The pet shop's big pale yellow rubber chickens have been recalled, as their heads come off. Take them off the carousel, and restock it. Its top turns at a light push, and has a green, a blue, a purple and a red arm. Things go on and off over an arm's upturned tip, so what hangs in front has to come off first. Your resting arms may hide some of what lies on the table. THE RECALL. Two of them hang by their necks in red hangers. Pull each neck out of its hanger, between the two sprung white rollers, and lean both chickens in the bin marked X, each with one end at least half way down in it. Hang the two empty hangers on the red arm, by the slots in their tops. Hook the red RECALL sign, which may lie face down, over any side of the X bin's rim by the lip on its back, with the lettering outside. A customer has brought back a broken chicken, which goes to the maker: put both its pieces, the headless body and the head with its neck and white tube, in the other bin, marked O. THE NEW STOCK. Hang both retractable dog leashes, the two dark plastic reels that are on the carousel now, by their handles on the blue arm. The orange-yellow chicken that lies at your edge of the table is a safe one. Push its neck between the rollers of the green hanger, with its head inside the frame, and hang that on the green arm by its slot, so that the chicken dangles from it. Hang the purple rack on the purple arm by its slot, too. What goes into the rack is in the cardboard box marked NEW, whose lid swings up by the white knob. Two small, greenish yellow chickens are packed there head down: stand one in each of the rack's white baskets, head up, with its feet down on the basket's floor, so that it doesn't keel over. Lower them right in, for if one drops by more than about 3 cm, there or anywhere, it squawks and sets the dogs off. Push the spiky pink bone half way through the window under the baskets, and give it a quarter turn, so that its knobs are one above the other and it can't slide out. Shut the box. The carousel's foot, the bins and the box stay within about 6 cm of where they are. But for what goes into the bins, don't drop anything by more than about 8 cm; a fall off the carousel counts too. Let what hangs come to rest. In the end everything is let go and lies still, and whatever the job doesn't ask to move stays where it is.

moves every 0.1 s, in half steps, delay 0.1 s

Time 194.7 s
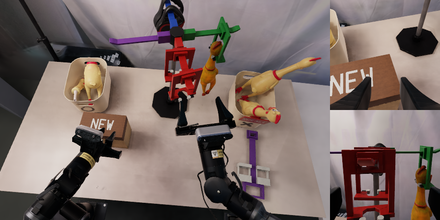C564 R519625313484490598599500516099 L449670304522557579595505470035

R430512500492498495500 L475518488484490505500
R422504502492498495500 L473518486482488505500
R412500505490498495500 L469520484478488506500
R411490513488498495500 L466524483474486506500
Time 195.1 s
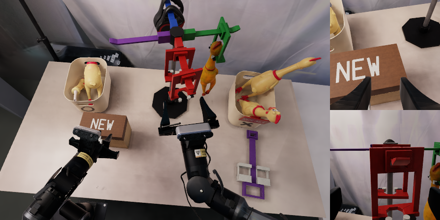C564 R509624313484494599599500516099 L445671302517563576596505474035

R417478521485498493500 L466528481470486506500
R437480519487498493500 L473524484474488504500
R456478522487496493500 L470526482472488504500
R470478525485494493500 L468528480468486505500
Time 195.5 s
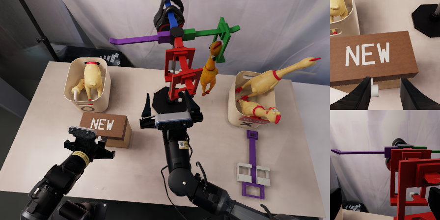C564 R500618316486500599599500514099 L441674300511572569598503481035

R490486523489494493500 L468530480466484503500
R512496521494494495500 L470530478466486503500
R532506518498494494500 L476526482470488502500
R543506513500492496500 L481522484474490502500
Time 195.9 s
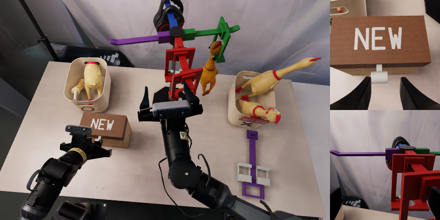C564 R502616319484505599599500516099 L437677298506582557599501488035

R555506510500484496500 L487516487484494501500
R561508509502474496500 L491510491490498501500
R565508513502468496500 L495508492494500500500
R570508516502464496500 L498506494
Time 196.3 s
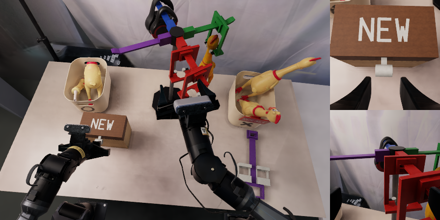C564 R514615322476505597597500524099 L435678297505585553600500490035

R541508511502474496500 L498506494
R538510521500486496500 L498506494
R543514535498496494500 L498506494
R545516536498500494500 L498504496
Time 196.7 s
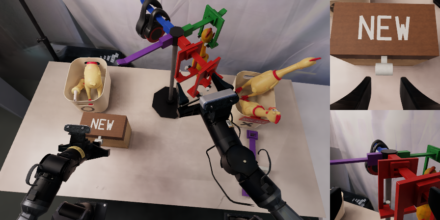C564 R523614325467504594595499533099 L435679296505586552600500490035

R546516546498506496500
R547516558496512498500
R537516555496510498500
R539516563496510496500
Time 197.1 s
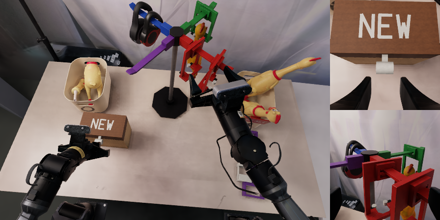C564 R532614333474504596597499526099 L435679296504586551600501490035

R538516569496508498500
R529514558
R527516558496492498500
R527516558498480496500
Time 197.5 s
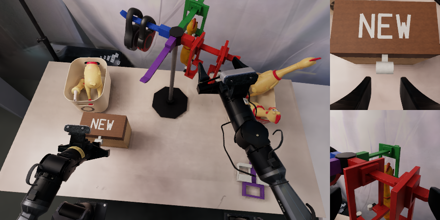C564 R539614342478505597598499522099 L435679296504586551600501490035

R525516558496468496500
R520516555498462496500
R516516555496456498500
R514518555498454498500
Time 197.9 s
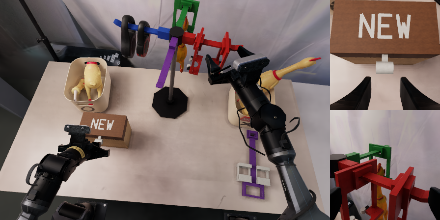C564 R544614351462505592593498538099 L435679296504586551600501490035

R507520540496462498500
R503524532496466498500
R500522530496470498500
R500522530496472498500
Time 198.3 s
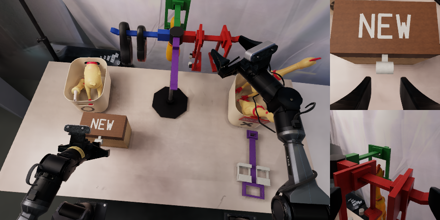C564 R547614358446504584584496554099 L435679296504586551600501490035

R500524526494476500500
R499524516494482500500
R499524514494484500500
R499524516492484501500
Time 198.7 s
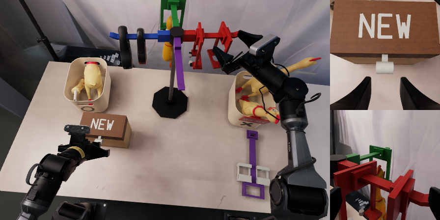C564 R548614361439503579579495561099 L435679296504586551600501490035

R499524518492484501500
R499526518492484501500
R499526516492486499500
R499526512492490499500
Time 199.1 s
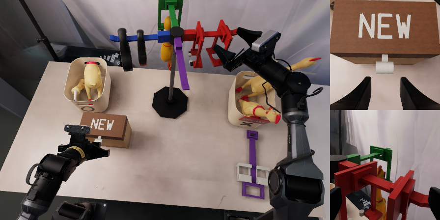C564 R548614364434503575574495567099 L435679296504586551600501490035

R498526506492492501500
R498526504492494501500
R498526504492496501500
R498526504492496501500
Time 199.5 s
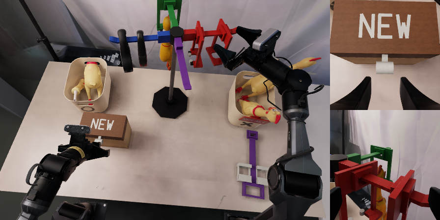C564 R548614364432503574573495568099 L435679296504586551600501490035

R500526504492496501500
R500524504492496501500
R502518504
R502510504
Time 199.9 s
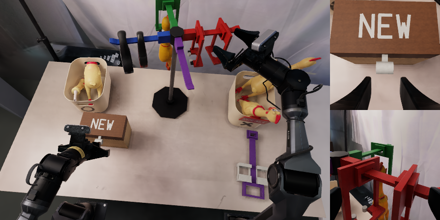C564 R548617365431506572572498569099 L435679296504586551600501490035

hold
R500492496
R500492496
R498494496
R498494496
R498494496
R500494498
R498494498
R498494498
R500496498
R500496498
hold
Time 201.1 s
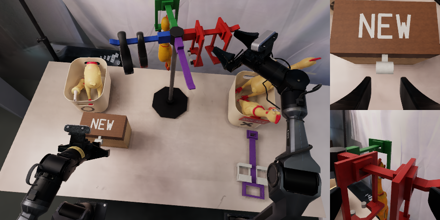C564 R548618365431506572572498569099 L435679296504586551600501490035

hold
hold
hold
R512500477500500500460 L501514508500498500524
R526500454500500500460 L501530514500498500524
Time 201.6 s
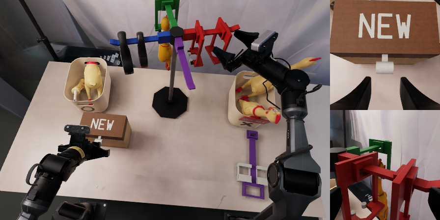C564 R548618364431506572572498569085 L435679296504586551600501490046

R529514433498502500465 L502536520500500500513
R524528424494504498485 L502534522
R516536428494504498495 L502526522
R503548436490506497500 L502522522
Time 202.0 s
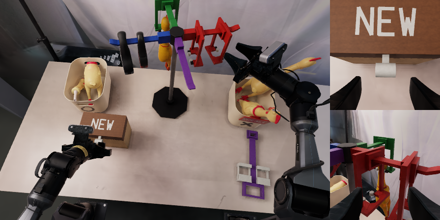C564 R552619352432508573573498568051 L435686298504587549600501491059

R495558440488508497500 L502520520
R489568441486508497500 L504520520
R491550463490508499500 L503512516
R491552465490508499500 L503512516
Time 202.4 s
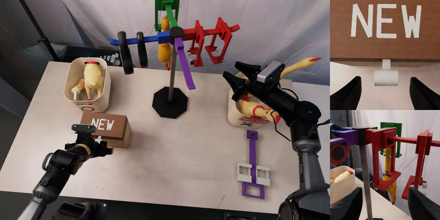C564 R551627341435514574575501566051 L435690300504587549600501490059

R487556459488510497500 L503514518
R484568447486510497500 L503518518
R487552463490506497500 L501512516
R493554462488508497500 L501504510
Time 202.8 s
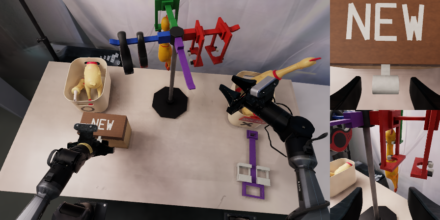C564 R549635334438520576578504562051 L435693302504587549600501490059

R497562458486510495500 L501498508
R496574448482512495500 L502498506
R495558464484508495500 L502498506
R501562464481510493500 L502498506
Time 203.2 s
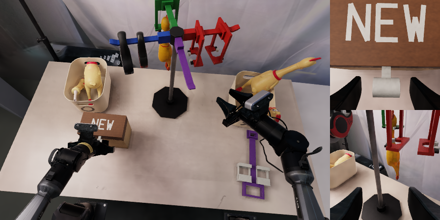C564 R549643326443526578581506558051 L435693302504587549600501490059

R507570459479512494500 L500498504
R510584451475514492500
R507566465479510494500
R513566467477512494500
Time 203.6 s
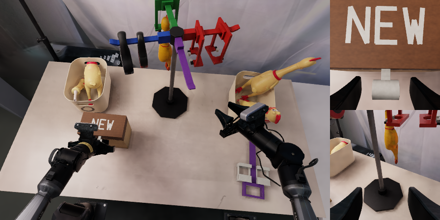C564 R550652319449536578585510552051 L436693303504587550600501490059

R519572464475514492500
R525582458473516492500
R531588457469518490500
R535588459467518489500
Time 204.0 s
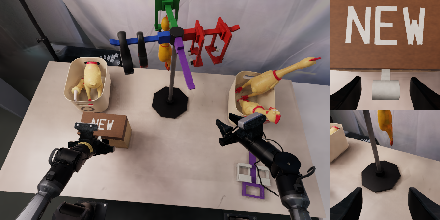C564 R553663312456548576589513544051 L435693303504587550600501490059

R535580465471518490500
R539580465471518488500
R541582463469520488500
R539576465471518490500
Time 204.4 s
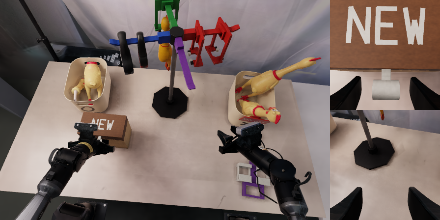C564 R557673306463560571592515535051 L435693303504587550600501490059

R543578464471520490500
R545580464471520488500
R543576466473520490500
R547576466471520488500
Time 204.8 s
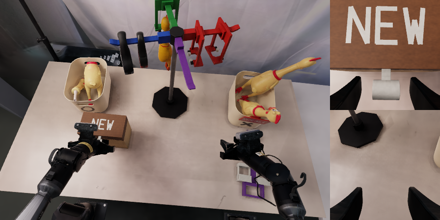C564 R563684300473572563596515524051 L435693303504587550600501490059

R551580466469520488500
R550574470471518490500
R556576475469520488500
R562574479469520488500
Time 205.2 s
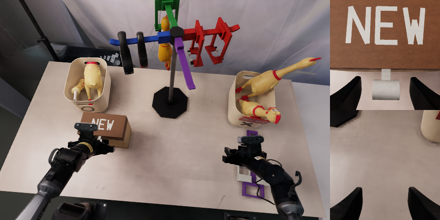C564 R570693295482582554598514513051 L435693303504587550600501490059

R559566481471518490500
R568558493473518488500
R576552502473518488500
R579544510473516488500
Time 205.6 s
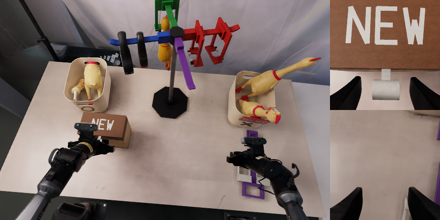C564 R579702293491591541600510500051 L435693303504587550600501490059

R582534517475514490500
R576528520477512492500
R568522519479510494500
R557520515484508495500
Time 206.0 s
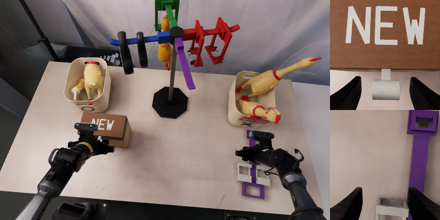C564 R592706297498595531600505492051 L435693303504587550600501490059

R541518509488506497500
R533516507488504497500
R529514506490504497500
R527514506490504497500
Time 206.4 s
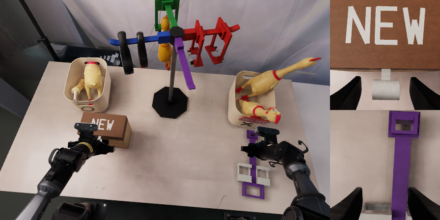C564 R597707299500597526599503489051 L435693303504587550600501490059

R524514504492504497500
R522512504492504497500
R522512502492502499500
R520512502492502499500
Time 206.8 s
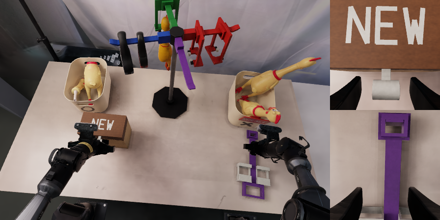C564 R601708300502597522599501486051 L435693303504587550600501490059

R518512503492502499500
R512512501494502498500
R510510499
R506510498
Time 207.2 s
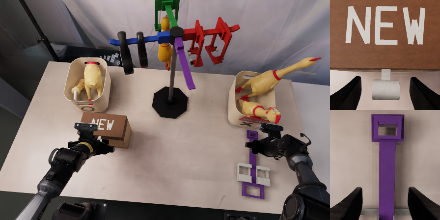C564 R602708301502598521599501485051 L435693303504587550600501490059

R506510498
R504510498
R504510498
R504506498
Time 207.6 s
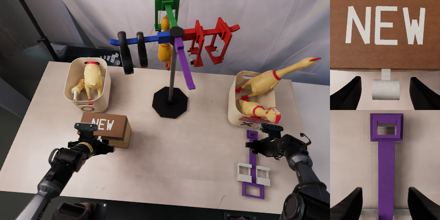C564 R602709301502598520599501485051 L435693303504587550600501490059

R504504500
hold
hold
hold
